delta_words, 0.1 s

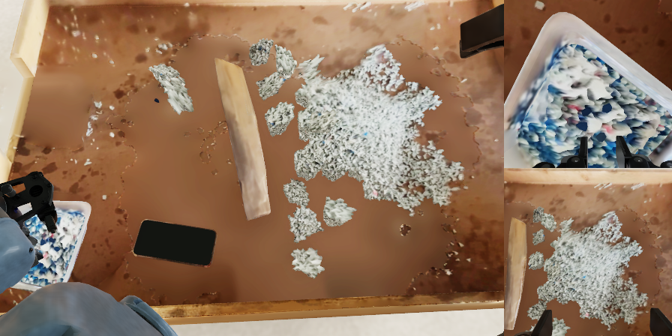R 292 334 333, -3 87 49, 100 -1 8, 88. L -362 713 202, -1 100 -1, 49 0 -87, 29. Camera 767, 3 89 46, 100 -3 0

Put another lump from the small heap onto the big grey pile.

R open 1 L right 14 up 37 away 30 tipaway 0 open 16
